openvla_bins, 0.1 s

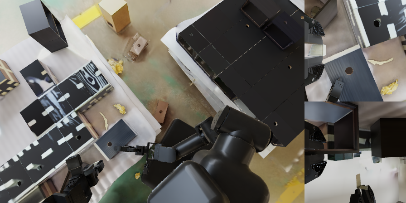R -207 271 915, -100 -8 1, 0 -19 -98, 10. L -288 320 792, -10 -6 99, 94 -32 7, 23. Camera 1056, 0 -19 -98

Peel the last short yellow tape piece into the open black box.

128 128 128 128 128 128 0 115 139 126 130 123 104 32
